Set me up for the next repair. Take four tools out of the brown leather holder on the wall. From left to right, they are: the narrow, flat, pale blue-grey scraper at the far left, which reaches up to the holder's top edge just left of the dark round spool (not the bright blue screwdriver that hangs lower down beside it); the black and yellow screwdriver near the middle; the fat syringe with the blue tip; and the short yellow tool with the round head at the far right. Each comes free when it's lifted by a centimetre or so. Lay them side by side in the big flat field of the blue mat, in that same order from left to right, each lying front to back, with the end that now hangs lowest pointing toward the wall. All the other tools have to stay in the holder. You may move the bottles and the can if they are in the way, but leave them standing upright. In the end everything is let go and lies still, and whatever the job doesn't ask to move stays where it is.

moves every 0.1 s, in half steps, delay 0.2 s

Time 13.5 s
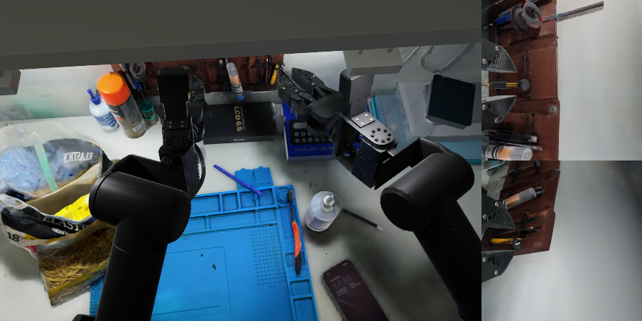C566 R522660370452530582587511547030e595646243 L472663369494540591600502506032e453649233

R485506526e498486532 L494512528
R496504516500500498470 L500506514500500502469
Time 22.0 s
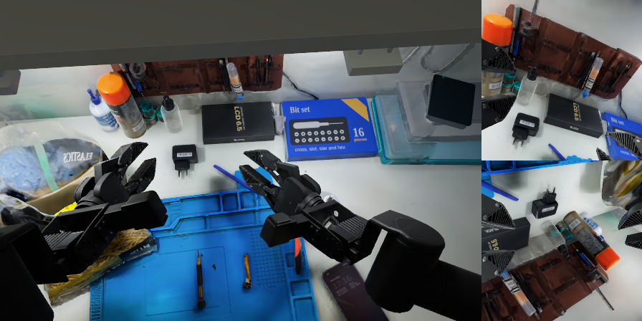C566 R502675336439531573540433562029e611640242 L455658331524547585548570447030e392596215

R490450593470552547500 L472466573506454440500
R490448593468554542500 L470474573506456440500
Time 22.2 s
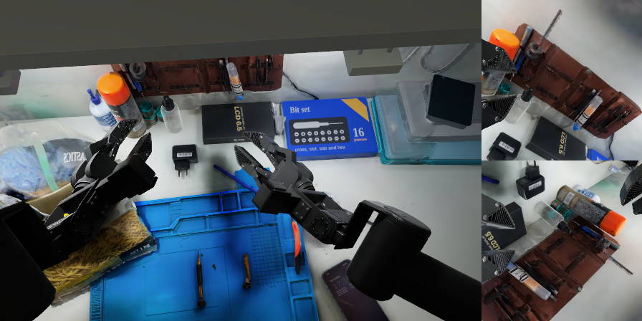C566 R501671345447530579561449561029e601644241 L453653340518540590570558459028e394601217

R486446581473546537500 L471482571508458439500
R489450569480540530500 L467490570508458439500
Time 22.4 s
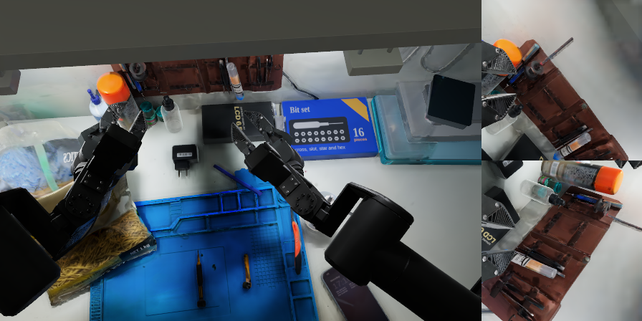C566 R500666356461534585582470549029e584648242 L449649350510533594590537478027e398610219

R494466548487526521500e447484537 L470500561507464446500
R494478529492516513500e483482538 L473500553508470453500
